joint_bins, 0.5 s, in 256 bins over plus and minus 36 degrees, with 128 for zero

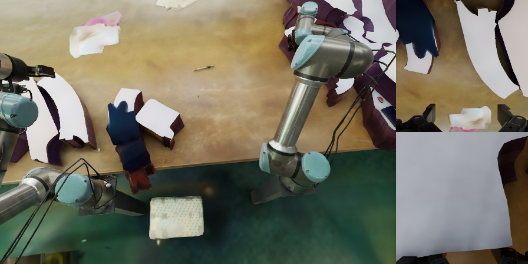R joints 68 -50 79 -124 -96 -127, 725 -642 56, 3 -14 -99, -97 -26 0, 64. L joints 72 -127 113 -104 -81 -16, 375 529 430, 49 0 -87, -1 100 0, 87. Camera -180 3 1058, 41 -3 -91, -9 -100 -1

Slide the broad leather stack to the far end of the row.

120 126 132 124 132 97 188 128 128 128 128 128 128 255
